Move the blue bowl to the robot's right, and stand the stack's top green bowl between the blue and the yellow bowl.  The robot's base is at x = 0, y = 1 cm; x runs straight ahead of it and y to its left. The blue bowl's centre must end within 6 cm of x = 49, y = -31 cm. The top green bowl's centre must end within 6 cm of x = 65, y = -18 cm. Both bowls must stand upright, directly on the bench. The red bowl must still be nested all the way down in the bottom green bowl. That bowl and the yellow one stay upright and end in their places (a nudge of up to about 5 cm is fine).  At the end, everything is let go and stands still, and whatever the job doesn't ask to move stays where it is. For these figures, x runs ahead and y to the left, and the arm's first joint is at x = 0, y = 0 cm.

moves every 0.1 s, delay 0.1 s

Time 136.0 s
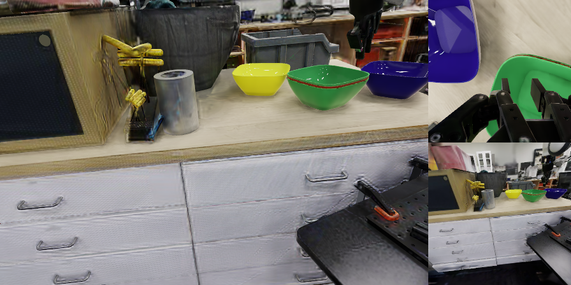C529 R600541443525594524428535440030e622429327

R457503494495507502500
R455503494495507502500
R454504493495508502500
R448503492495508502500
R456504492495506501500
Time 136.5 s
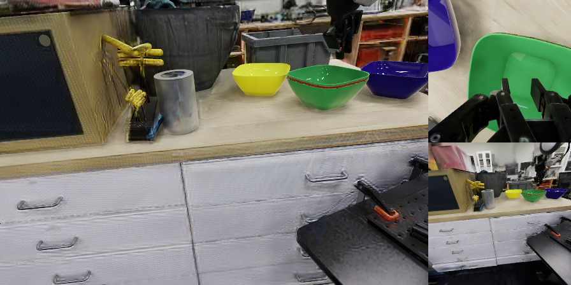C529 R585540441526594522423534446030e619429330

R455504492495507501500
R456504492495507501500
R455504492494508502500
R462504493494506502500
R466504493494505502500
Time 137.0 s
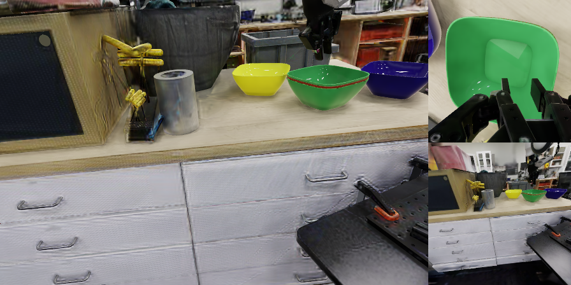C529 R572539440527594521419534452030e616429335

R471505493494505501500
R473505492494505501500
R474505491495504501500
R477505491495503501500
R481504491495503501500
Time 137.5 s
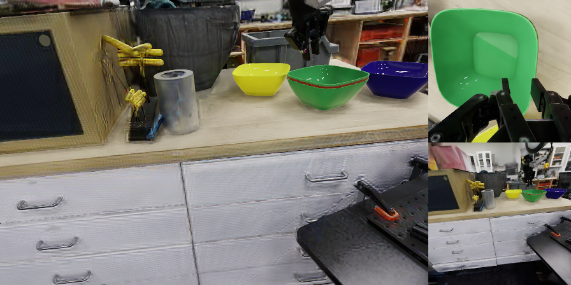C529 R564539440528594520417534455030e613429339

R483504492494503501500
R484504492494503501500
R483504491494502501500
R483505491494502501500
R485505490495502501500
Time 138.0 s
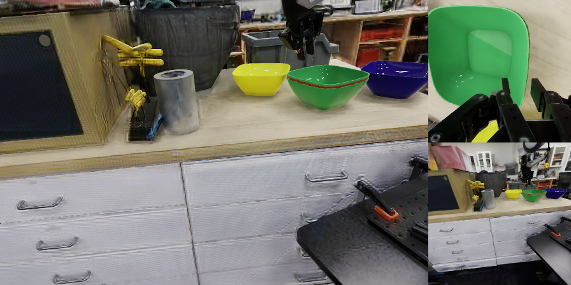C529 R561539440528594519416533457030e612430341

R488505491495502501500
R490505491495501501500
R492505491494501501500
R492505491494501501500
R492505491494501501500
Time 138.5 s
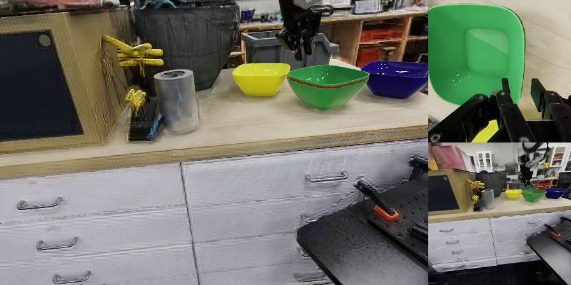C529 R560539439528594518416533458030e612430342

R493504493495500500500
R495503496497499500500
R498502499
hold
R502499501
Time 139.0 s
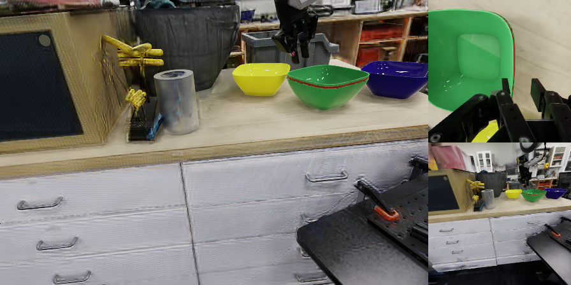C529 R558541437528595514415531457030e611430343

R502499501
R502499500
hold
hold
hold
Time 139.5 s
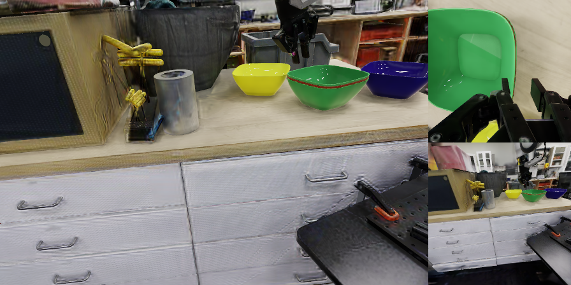C529 R558540438527595514416531456030e611430344

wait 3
R502506502
R503514505
R504522508
R504528510501501500500
R504529512
R503523511
R504520511
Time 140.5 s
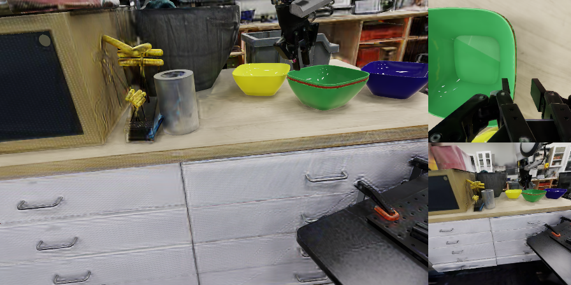C529 R559547439527596511415529456030e610431347

R504517510503500500500
R504516509503501500500
R505515509503501499500
R505514508504501499500
R504514508504501499500
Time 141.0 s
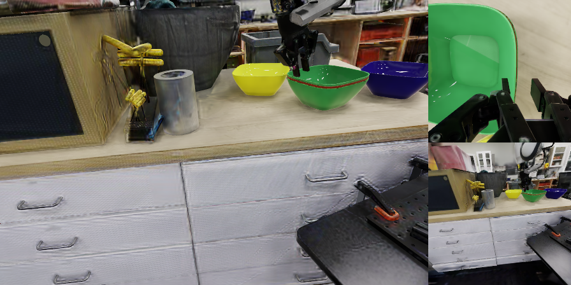C529 R560551440527596511415529455030e609432350

R504514508504501499500
R504513508504501500500
R504511507504501500500
R504508507504501500500
R503506506504501499500
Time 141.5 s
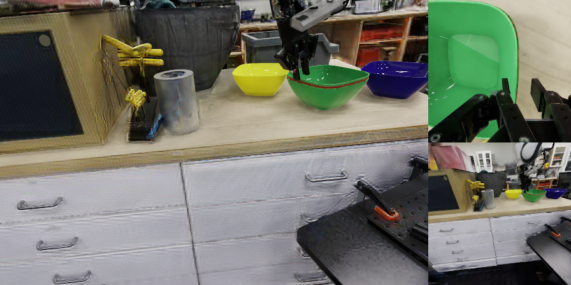C529 R560553441527596511415529456030e608432351

R503505506504501499500
R503505506504501499500
R502505504
R501504502
R499503501
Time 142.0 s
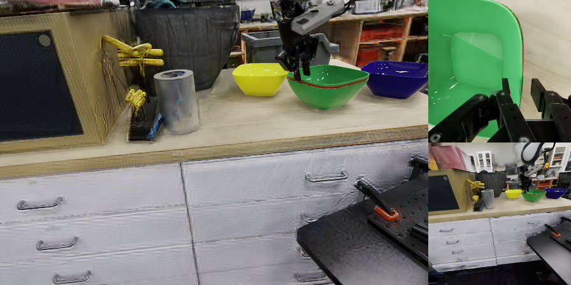C529 R562554442528595514415531457030e608432352

R499501500
hold
hold
hold
hold
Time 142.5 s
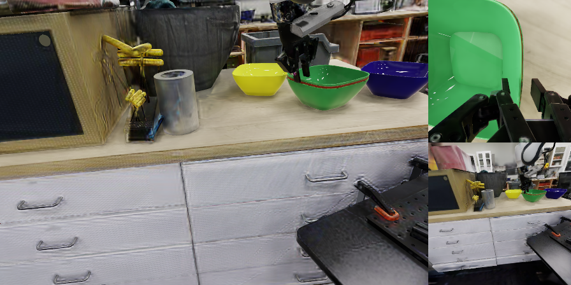C529 R561555442528595514415531457030e608432352

R500499500499500500490
R500500500500500500490
R500500500500500500492
hold
R500500500499500500480
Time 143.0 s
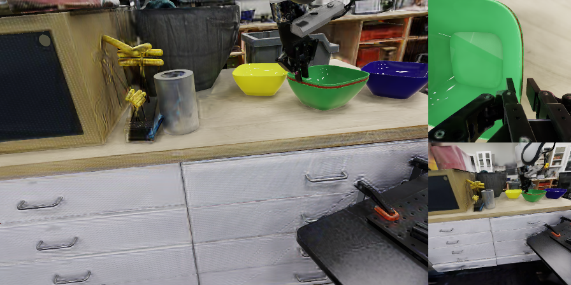C529 R561555442528595514415531457020e608432352

R500500500499500500480
R500500500499500500480
R500500500500500500488
hold
hold
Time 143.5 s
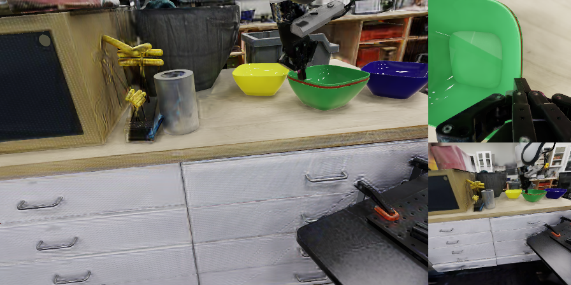C529 R561555442528595514415531457002e608432352

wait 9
R500493500
R500486500
R500472500
R500459499
R501445499
R501437499
R503440501
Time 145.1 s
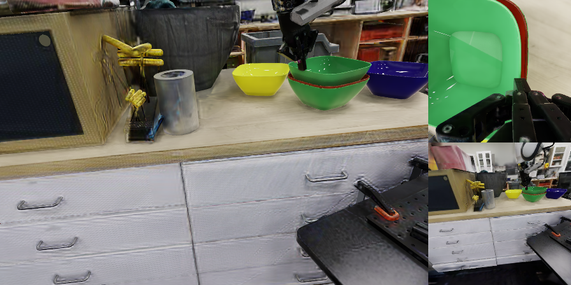C529 R562544444529595515415532459002e610431349

R504447504
R504462505497498501499
R505474505497499501499
R504485503497499501499
R503491500497499501499
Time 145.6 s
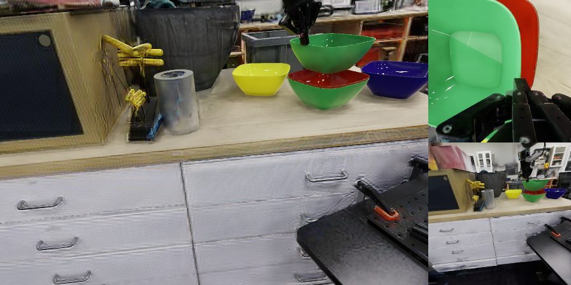C529 R563531447529594516415533458002e612430344

R501493498497499501499
R501494497497499501499
R500494497497499501499
R500494497497499501499
R500495498
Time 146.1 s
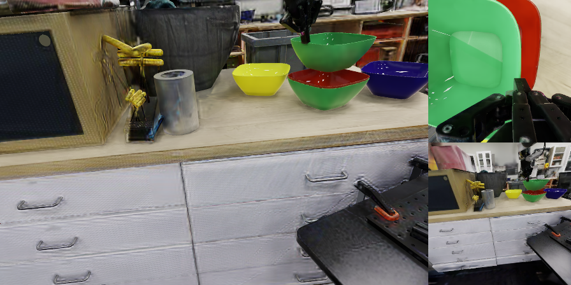C529 R563530447528595515415532457002e612430344

R501496499
R501498499
hold
hold
hold
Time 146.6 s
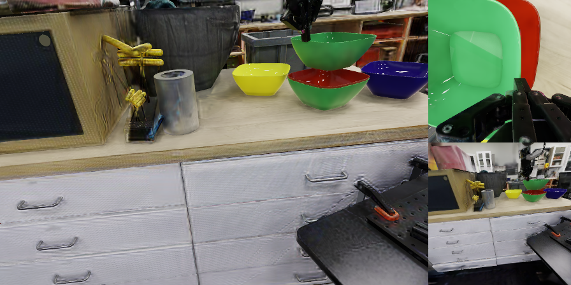C529 R564529447528595514415531457002e612430345

hold
R504500509501504500499
R509500519500507500499
R514499532500511500499
R516501543500514500499
R514504546500515500499
R514507549500516500499
R513508551500517499499
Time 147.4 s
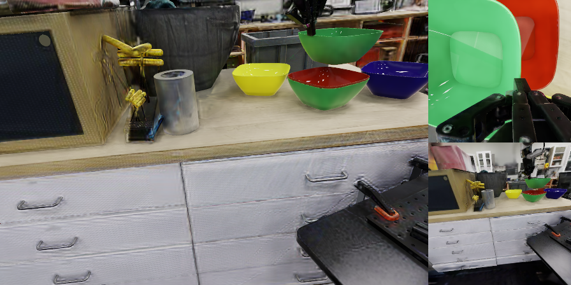C529 R571527458528595510410530467002e611432351

R512507550500517499499
R513506552500517499499
R514506553501517499499
R514506552501517499499
R514507552501517499499
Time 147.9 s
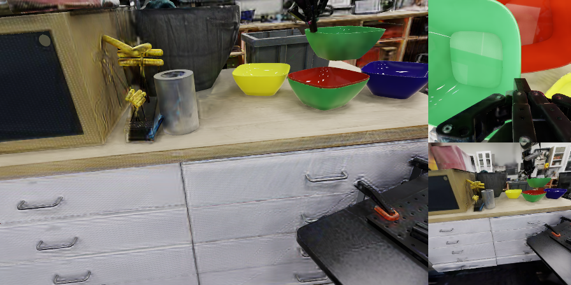C529 R577526473529595505406530484002e609436364

R515507553500518499499
R513508552500517499499
R512512553500517499499
R511518554500517499499
R508519548500515500499
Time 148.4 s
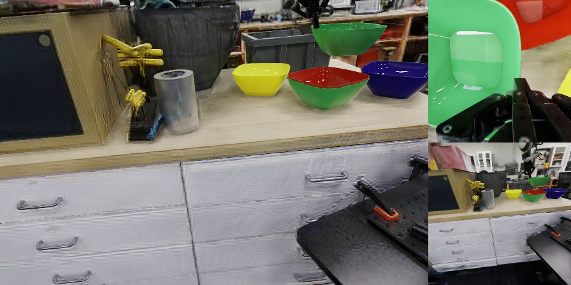C529 R584526488531595500405531500002e606444377

R505528545500513500499
R503536542500511500499
R499543536500509500499
R496549531500507499499
R495547526501506499499
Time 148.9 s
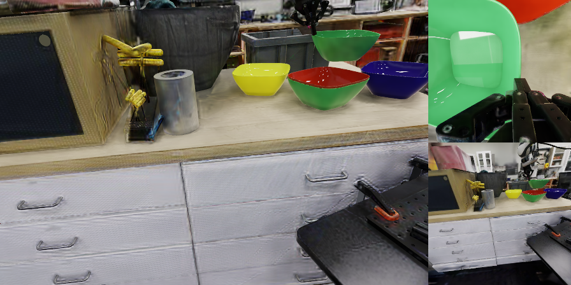C529 R586536500530595496405531508002e604454389

R494543523501505500499
R493538522502504500499
R493535522503504500499
R494527519503504500499
R494526517503503500499
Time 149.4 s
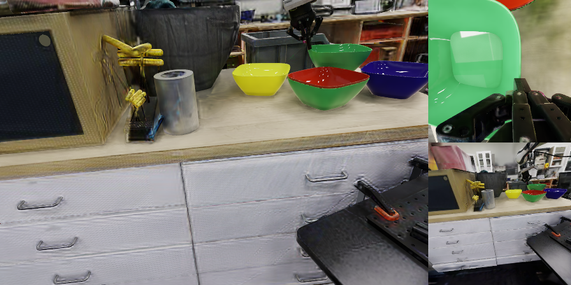C529 R584547504530595494405531509002e602462395

R494525516503503500499
R495523514503503499499
R495523513502503499499
R495522512502503499499
R495522511503503499499
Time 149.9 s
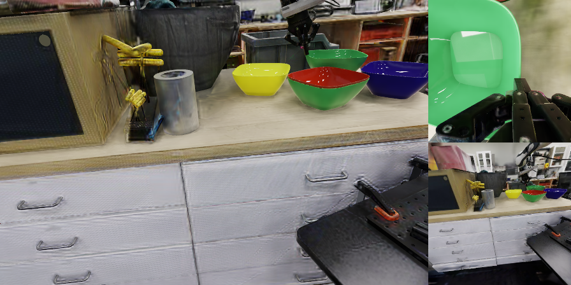C529 R583551506530595494405531509002e601465398

R496520510503503499499
R496519510503504499499
R497519510503504499499
R497520511503503499499
R498518510503503499499
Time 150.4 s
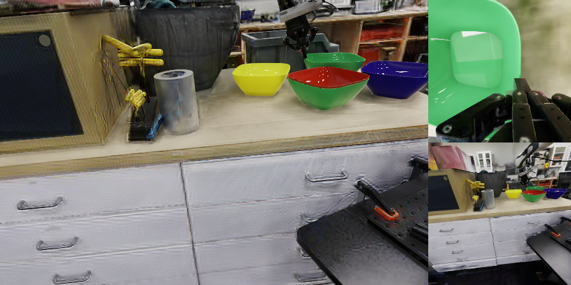C529 R582554507530595494405531510002e600467399

R498516510503503499499
R499514509503503499499
R499512509503503499499
R499512509503503499499
R499512508503503499499
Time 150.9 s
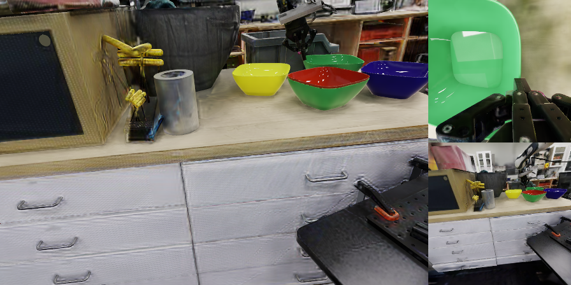C529 R581555507530595495405530510002e600468399

R499511507502503499499
R500508505
R500503504
R501501502
hold
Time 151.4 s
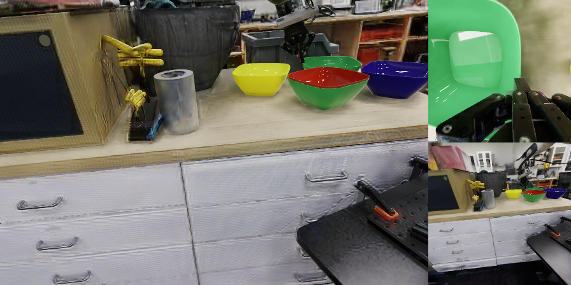C529 R581558509530595496406531513002e599470400

hold
hold
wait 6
R502500499500499500529
R501499499500499500529
R501499499500499500526
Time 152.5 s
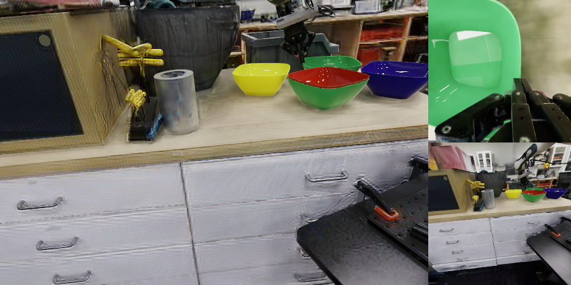C529 R581558509531595496406531513014e599471400

R500500498500500500517
R500500498499500500507
hold
hold
hold
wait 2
